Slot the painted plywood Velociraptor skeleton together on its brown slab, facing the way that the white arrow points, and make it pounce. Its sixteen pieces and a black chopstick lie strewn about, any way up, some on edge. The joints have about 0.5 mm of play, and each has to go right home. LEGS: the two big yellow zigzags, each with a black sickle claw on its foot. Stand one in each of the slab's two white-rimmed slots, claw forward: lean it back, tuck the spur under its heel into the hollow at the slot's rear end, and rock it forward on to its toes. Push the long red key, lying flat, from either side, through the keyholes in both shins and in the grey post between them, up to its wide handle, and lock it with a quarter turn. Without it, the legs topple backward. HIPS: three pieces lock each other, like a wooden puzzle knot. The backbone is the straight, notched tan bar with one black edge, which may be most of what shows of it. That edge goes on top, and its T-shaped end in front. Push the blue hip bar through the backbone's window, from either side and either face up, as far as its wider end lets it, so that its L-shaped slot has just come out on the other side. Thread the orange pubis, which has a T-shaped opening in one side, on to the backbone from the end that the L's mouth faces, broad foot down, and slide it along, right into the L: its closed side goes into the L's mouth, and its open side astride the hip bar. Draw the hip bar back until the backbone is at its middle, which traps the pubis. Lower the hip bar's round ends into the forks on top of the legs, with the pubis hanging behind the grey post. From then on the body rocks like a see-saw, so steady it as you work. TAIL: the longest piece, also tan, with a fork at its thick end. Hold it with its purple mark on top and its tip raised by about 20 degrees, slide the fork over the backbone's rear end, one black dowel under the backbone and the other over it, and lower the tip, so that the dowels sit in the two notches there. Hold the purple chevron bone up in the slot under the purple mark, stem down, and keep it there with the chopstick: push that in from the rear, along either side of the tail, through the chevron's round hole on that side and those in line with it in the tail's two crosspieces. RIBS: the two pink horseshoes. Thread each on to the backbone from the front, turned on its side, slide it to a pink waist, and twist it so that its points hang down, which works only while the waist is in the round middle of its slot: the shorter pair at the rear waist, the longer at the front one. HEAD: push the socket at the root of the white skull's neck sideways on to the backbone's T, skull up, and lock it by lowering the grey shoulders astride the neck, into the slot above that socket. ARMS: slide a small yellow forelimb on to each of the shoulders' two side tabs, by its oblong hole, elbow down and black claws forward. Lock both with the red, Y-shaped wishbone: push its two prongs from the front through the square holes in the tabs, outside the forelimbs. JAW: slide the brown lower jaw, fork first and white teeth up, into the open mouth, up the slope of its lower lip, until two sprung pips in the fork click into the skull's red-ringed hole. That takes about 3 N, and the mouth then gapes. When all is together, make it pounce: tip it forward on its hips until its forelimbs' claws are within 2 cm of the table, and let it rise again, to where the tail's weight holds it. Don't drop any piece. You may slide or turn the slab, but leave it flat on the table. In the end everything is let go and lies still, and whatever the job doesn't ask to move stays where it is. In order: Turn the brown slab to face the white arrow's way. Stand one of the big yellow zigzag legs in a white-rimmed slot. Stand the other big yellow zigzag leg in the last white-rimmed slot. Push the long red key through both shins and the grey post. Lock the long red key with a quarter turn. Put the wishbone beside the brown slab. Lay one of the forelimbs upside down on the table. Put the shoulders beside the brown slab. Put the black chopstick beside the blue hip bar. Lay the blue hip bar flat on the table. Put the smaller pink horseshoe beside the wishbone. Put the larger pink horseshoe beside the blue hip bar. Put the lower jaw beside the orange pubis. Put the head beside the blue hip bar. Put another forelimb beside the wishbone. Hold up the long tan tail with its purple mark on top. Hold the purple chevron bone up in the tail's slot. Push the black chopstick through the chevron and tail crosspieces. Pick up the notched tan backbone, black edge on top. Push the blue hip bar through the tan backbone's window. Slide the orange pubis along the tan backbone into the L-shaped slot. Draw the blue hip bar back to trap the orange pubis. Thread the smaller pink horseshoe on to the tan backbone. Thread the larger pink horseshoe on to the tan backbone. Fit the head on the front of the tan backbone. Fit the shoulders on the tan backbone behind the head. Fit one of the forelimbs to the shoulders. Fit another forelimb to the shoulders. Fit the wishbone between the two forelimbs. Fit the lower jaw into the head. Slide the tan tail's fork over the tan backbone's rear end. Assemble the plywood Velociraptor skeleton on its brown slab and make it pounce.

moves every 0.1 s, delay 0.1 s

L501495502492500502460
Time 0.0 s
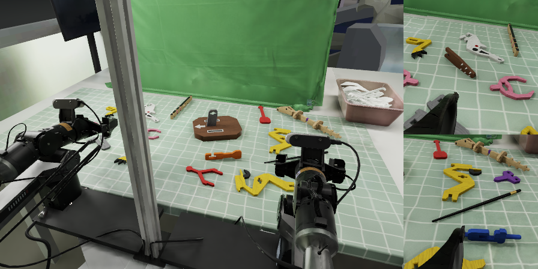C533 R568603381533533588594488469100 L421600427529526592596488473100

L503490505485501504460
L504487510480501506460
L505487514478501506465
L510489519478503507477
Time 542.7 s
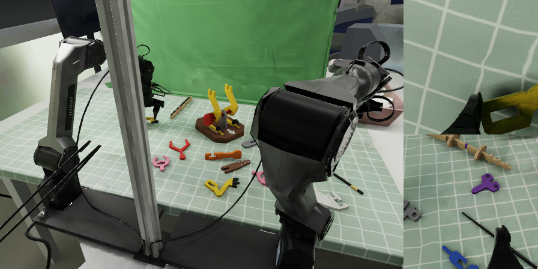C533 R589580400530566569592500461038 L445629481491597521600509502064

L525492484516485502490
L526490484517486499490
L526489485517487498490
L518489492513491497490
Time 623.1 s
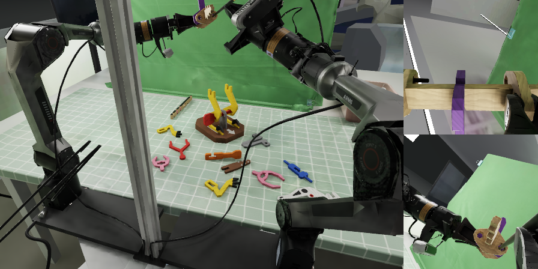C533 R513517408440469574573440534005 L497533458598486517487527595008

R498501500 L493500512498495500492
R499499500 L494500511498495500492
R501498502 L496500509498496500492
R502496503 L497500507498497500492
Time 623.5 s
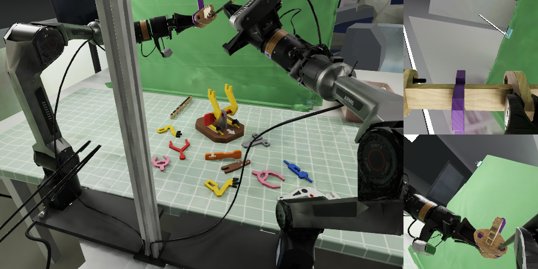C533 R513518408440468574573440533005 L496533458597487518486527595008

R504496503 L498500506
R504496502 L498500504
R502498502
R500500502
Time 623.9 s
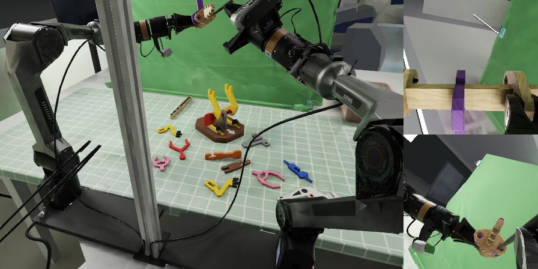C533 R513517409441468574573441533005 L496533460597488521483528594008

R499500502
L501499498
L501499499
L501499498
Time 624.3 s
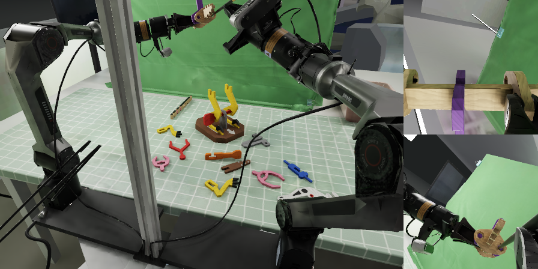C533 R513518409441468574573440533005 L495533461597488522482529594008

L501500498
L501500498
L501500498
hold
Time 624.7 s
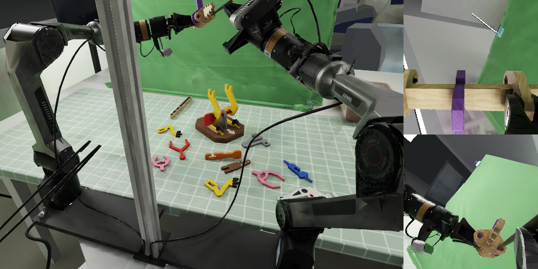C533 R513517409441468574573440532005 L495533461597487522482529594008

hold
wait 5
R500499502499501501497
R500496504498502502497
R499497506
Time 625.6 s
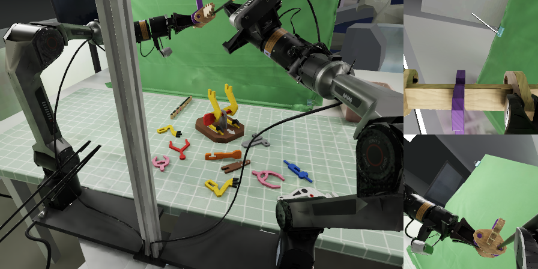C533 R513517409441468574574441532005 L495533461597487522482529594008

R499498508
R499498507
R499498507
R499498508
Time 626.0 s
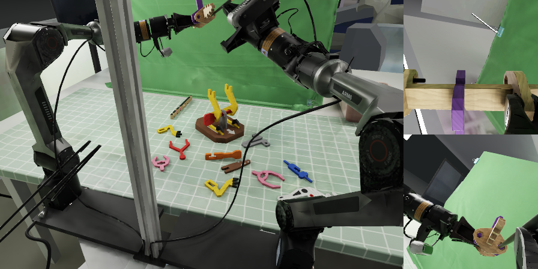C533 R513518411442468575575442533005 L495533461597487522482529594008

R499498507
R499498507
R499499508
R500499507
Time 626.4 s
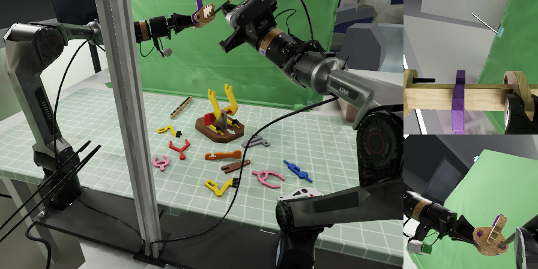C533 R512518414443469576575442533005 L495533461597487522482529594008

R500499507
R499499508
R499498507
R499498507
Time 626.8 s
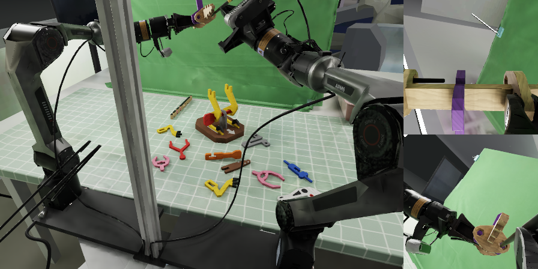C533 R512519416443469576575442533005 L495533461597488522482529594008

R499498507
R499498506
R498498507
R498498508
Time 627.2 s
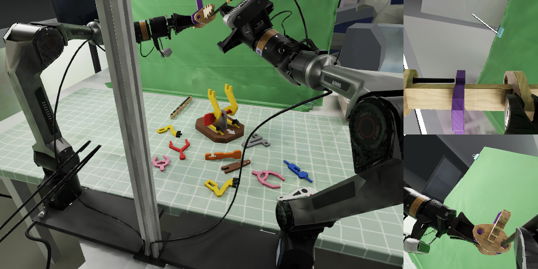C533 R512520418443469576575442533005 L495533461597488522482529594008

R499498507
R499498507
R499499508
R499499507
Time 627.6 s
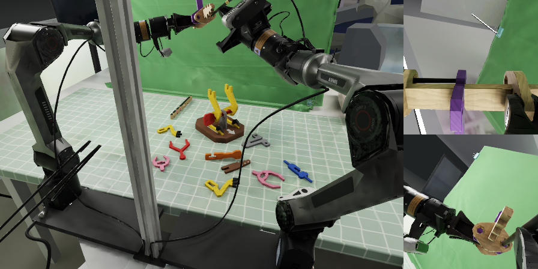C533 R511520420443469576575442533005 L495533461597488523482529594008

R499499507
R499499508
R499498507
R499498507
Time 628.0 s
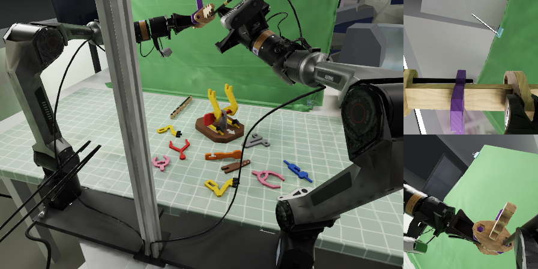C533 R511521422443469576575442533005 L495533461597488522482529594008

R499498507
R499499508
R499498507
R499498507
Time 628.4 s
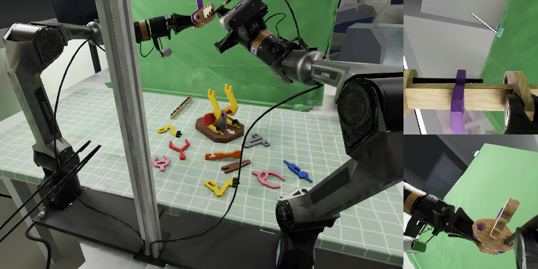C533 R510522425443469576575443533005 L495533461597488522482529594008

R498499508
R498499509
R499499508
R499499508
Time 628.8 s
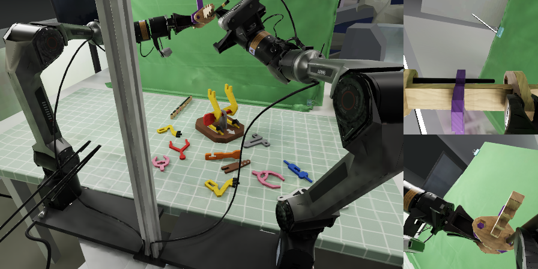C533 R510522427443469576575443533005 L495533461597488522482529594008

R499501509
R498501509
R499500508
R499500508
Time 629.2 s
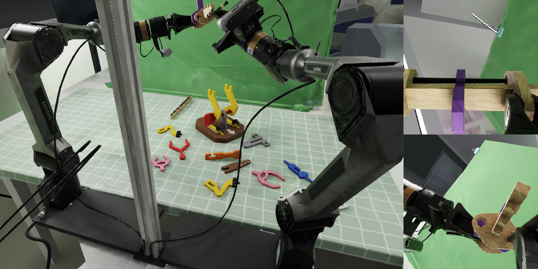C533 R509523430443469576575443533005 L495533461597488522482529594008

R499501509
R498501510
R499501509
R499501509
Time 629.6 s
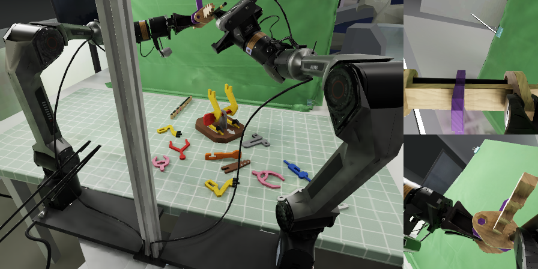C533 R509524432443469576575443533005 L495533461597488523482529594008

R499501509
R499501510
R499501508
R499501508
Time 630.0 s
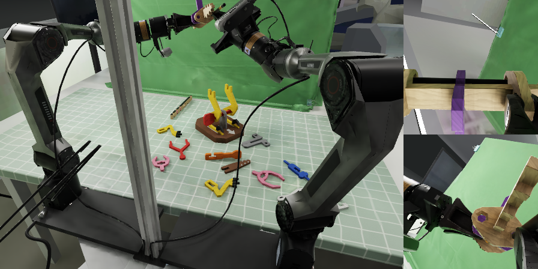C533 R509525435443469576575442533005 L495533461597487522482529594008

R499501509
R499501510
R499501509
R499501508
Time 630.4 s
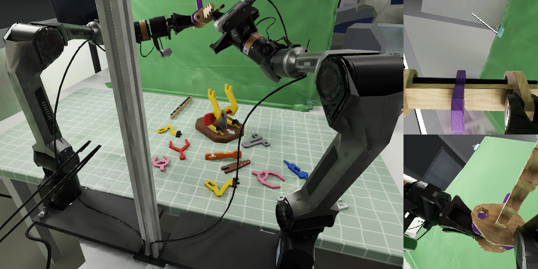C533 R508525437443469576575442533005 L495533461597487522482529594008

R499501509
R499501510
R499500509
R499500506
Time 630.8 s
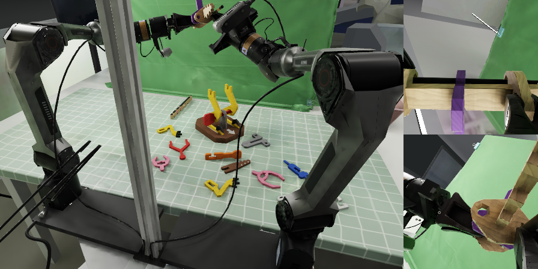C533 R508526439443469576575443533005 L495533461597487522482529594008

R500499503
R500499503
R500499503
R500499503
R500499502
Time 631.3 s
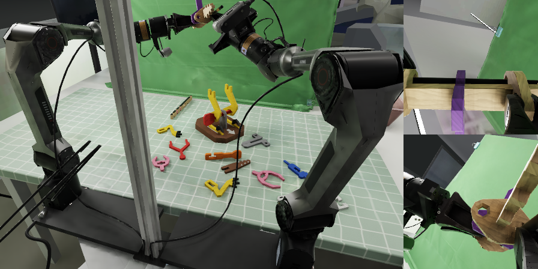C533 R508526440443469576575443533005 L495533462597488523481529594008

hold
L501499498
L501499498
L501500498
L501500498
L501500498
L501500498
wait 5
R501500498
R501500496
R501500496
R501500496
R501500496
R500500496
R500500496
R500500496
R501500496
R500500497
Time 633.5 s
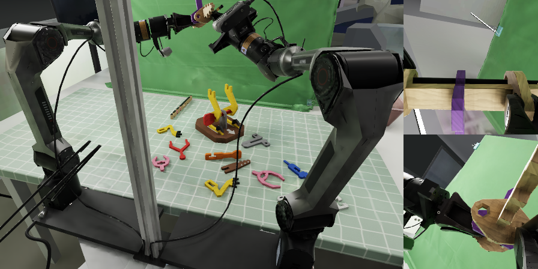C533 R508526440443469576575443533005 L495533461597487523482529594008

hold
hold
L499501502
hold
L499500502
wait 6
R500499499
R500499498
R500499498
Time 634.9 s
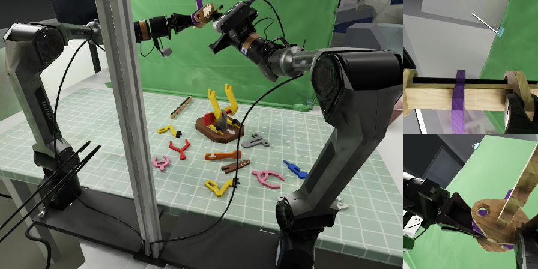C533 R508526439443469576575442533005 L495533461597487522482529594008

hold
hold
L499500502
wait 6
R500499500
R500499501
R499499500
hold
hold
hold
hold
R500498501
R500498500
R500498500
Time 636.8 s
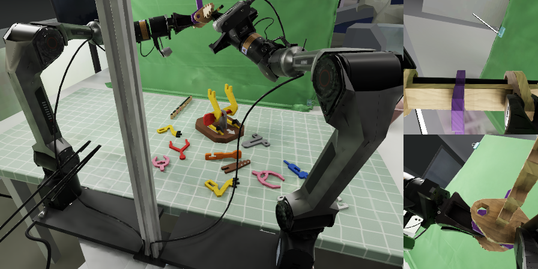C533 R508526439443469576575443533005 L495533461597487522483529594008

R500498500
hold
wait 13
R500499500500500500514
R500499500500500500511
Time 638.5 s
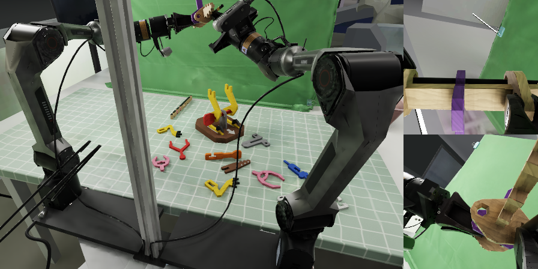C533 R508526439443470576575443533006 L495533461597487522482529594008

R500499500500500500508
R501498500 L501502500
R501497500
R501497500
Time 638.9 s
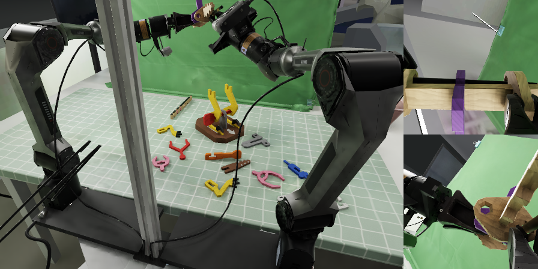C533 R507526439443470576574442533015 L495533461597487522482529594008

R504501495
R507504491
R508506488
R507504489
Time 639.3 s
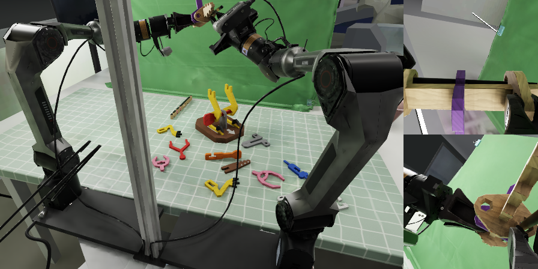C533 R508527438443471577575443534015 L495533461597487522482529594008

R506502489
R505501490
R506501489
R506501489
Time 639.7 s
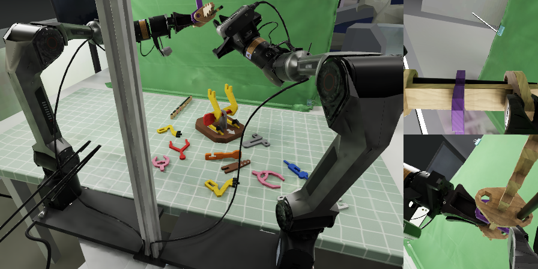C533 R510528436443471577575443534015 L495533461597487522482529594008

R506502489
R505501490
R503500493
R502499495
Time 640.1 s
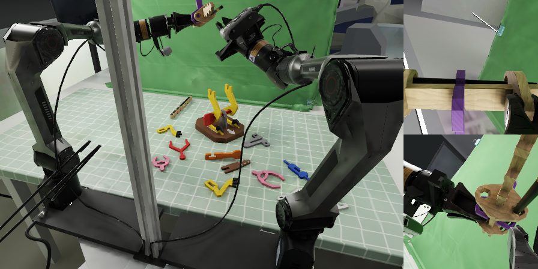C533 R512529434443471577575443534015 L495533461597487522482529594008

R501499496
R501499496
R501499496
R500499497
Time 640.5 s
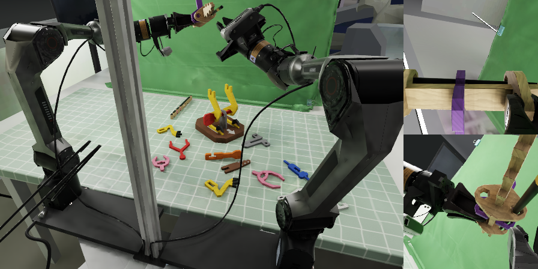C533 R512529433443471577575443534015 L495533461597487522482529594008

R500499498
hold
hold
hold
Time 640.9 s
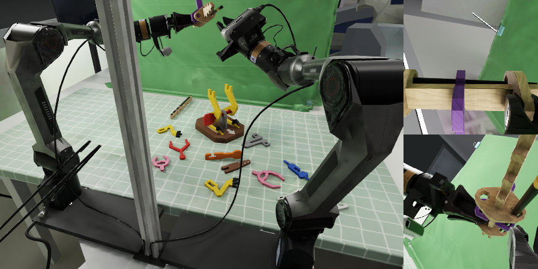C533 R512529432443470576575443534015 L495533461597487522482529594008

hold
R506502499499502500500 L494486501499498496492
R512505497499504500500 L488472502497497491492
R517506496499505500500 L483460503497495488492
R513505498499504500500 L484464503498495490492
R518503503499507501500 L481461503498495489492
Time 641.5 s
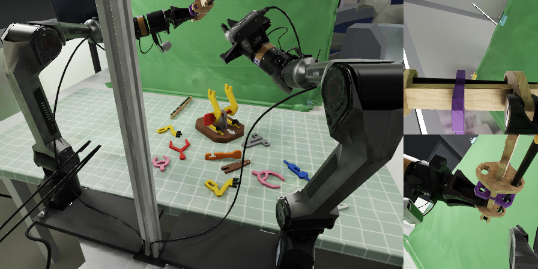C533 R516530431445470578576443531015 L493526461595481524483533593008

R523501508498510502500 L479460503497494488492
R530500512498514502500 L476455503497494486492
R526501511498512501500 L480463502498495489492
R527502511497512501500 L479463500498496489492
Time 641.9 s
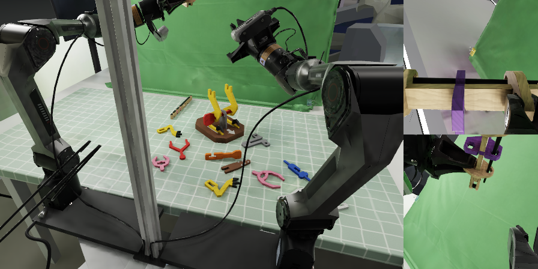C533 R522530433453470583579445525015 L488515461591470529484539591008

R530503510496513502500 L477462499498496488492
R534504511496515502500 L473457498497495487492
R527504509497512502500 L478465499498496489492
R528505508496512501500 L477465497498497489492
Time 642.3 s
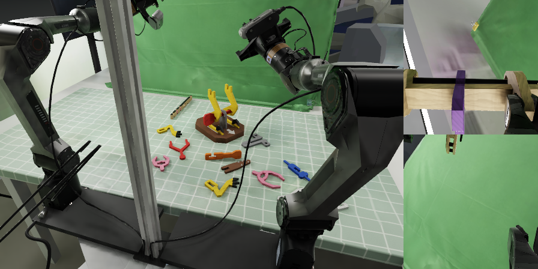C533 R531531436465472589583447516015 L483504461586460533486544589008

R530506507496513501500 L475464495498497488492
R535507507495515502500 L472459494497497486492
R527506506496512502500 L477466494498497489492
R528507504495512502500 L476467492498498489492
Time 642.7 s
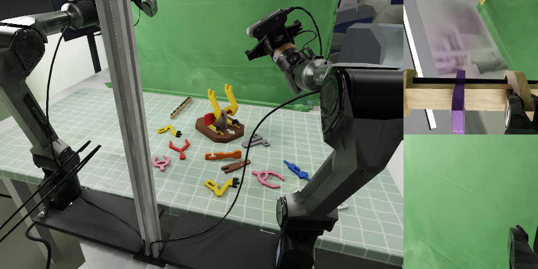C533 R540532437478474594585448506015 L476494460579451536491548587008

R530508503495512502500 L474466491498498488492
R535509503494514502500 L470462490498499486492
R527508503495511501500 L476469491499499489492
R527509501494511502500 L475470489499499488492
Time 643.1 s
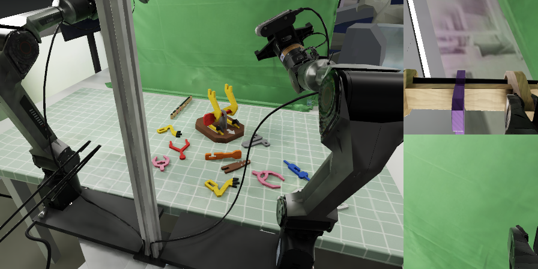C533 R550534438490478597587451497015 L469484457572442537497551586008

R529510499494512502500 L473469487498500488492
R534511498493513503500 L469465486498500486492
R527510499494510502500 L475471488499500489492
R526511498493510502500 L475472486499501489492
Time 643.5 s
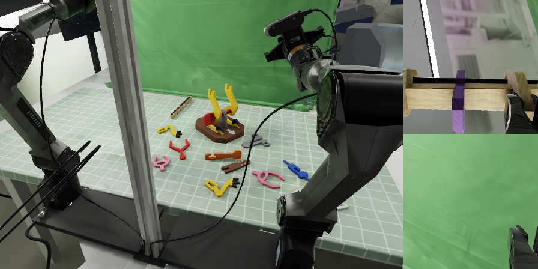C533 R559536438503483599587452489015 L462474453564433537505552585008

R527512496493511503500 L473472484498501488492
R531514495492512503500 L470469482498502486492
R525511496494510503500 L476475484499501489492
R526515494492510503500 L475474484499503488492
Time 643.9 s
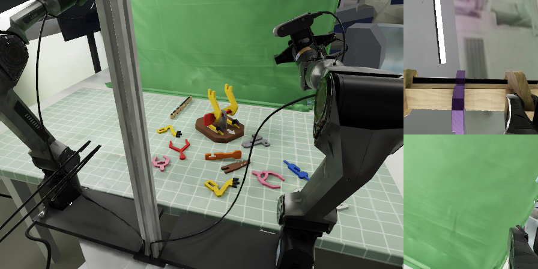C533 R568540436515490598587454482015 L455466448556426536515553584008

R530518491491511504500 L473473484498505487492
R529519490490511505500 L473475485498505487492
R529523487488511506500 L475476489497508486492
R530527484487511508500 L478479494496510485492
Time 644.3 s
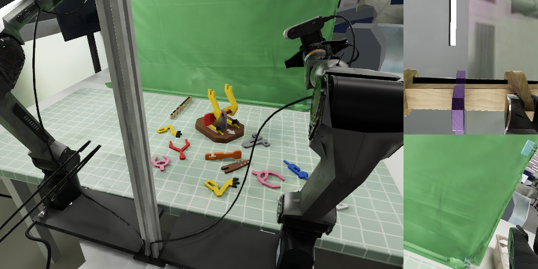C533 R577544433527499596587456476015 L447458443547419534528551581008

R524523486489509507500 L484484499496508488492
R523525484489509508500 L487492506493509489492
R523527482488510510500 L489498512491511490492
R519523484489508508500 L492501514491509492492
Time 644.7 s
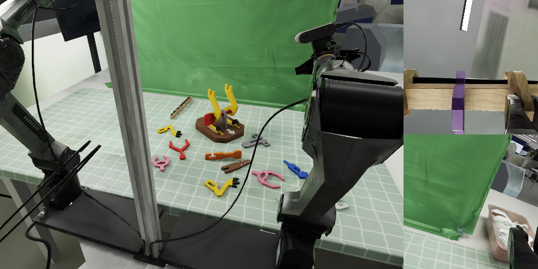C533 R586552428537513592587460471015 L441452440539414532545548575008

R518525481489508509500 L495507518490510492492
R518526477488509510500 L496511521488511492492
R515522481491508509500 L497511520489509493492
R513525478490509511500 L498515523487510493492
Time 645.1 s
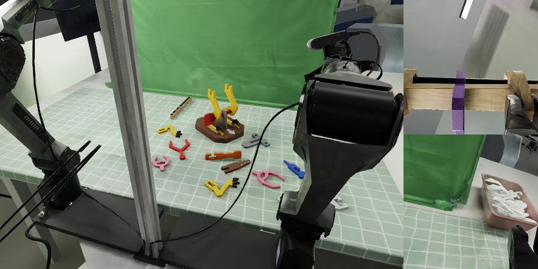C533 R593559421544527586587465466015 L439452443534413536559549564008

R513527475489510512500 L498518525486511492492
R511522478490508509500 L499516522488509494492
R507525476490507511500 L499520526486509493492
R503528473489506514500 L499524530484510492492
